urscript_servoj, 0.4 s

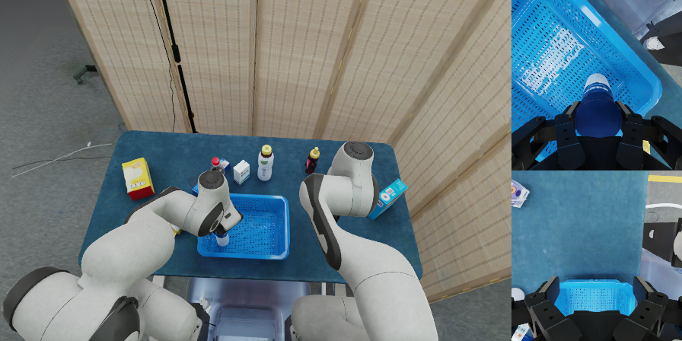R joints -1 -40 1 -153 1 113 44, 334 -247 314, 1 0 -100, -100 -1 -1, 85. L joints -21 -27 -3 -165 -2 138 67, 305 113 178, -1 0 -100, -71 71 1, 42. Camera -109 -13 1206, 54 1 -84, 5 -100 2
servoj([-0.0150, -0.7039, 0.0145, -2.6725, 0.0188, 1.9753, 0.7695]) # right
rq_move(0) # right
servoj([-0.3739, -0.4648, -0.0512, -2.8828, -0.0343, 2.4096, 1.1725]) # left
rq_move(130) # left

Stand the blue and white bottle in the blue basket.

servoj([-0.3752, -0.4279, -0.0530, -2.8968, -0.0356, 2.4634, 1.1709]) # left
rq_move(249) # left
